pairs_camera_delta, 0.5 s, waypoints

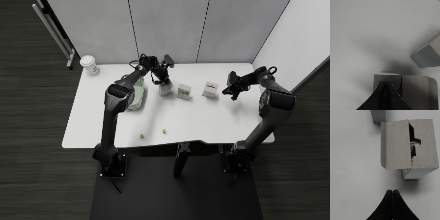R 336 -100 974, -55 22 81, 33 -83 45, 0. L 13 -180 1028, 40 23 89, 49 76 -42, 0. Camera 934, -1 -48 -88

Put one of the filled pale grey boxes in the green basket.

R: position x=+0 y=+0 z=+0 | L: position x=+51 y=+4 z=-45 rotation rx=-1.2 ry=-9.2 rz=-17.1 grip=+15
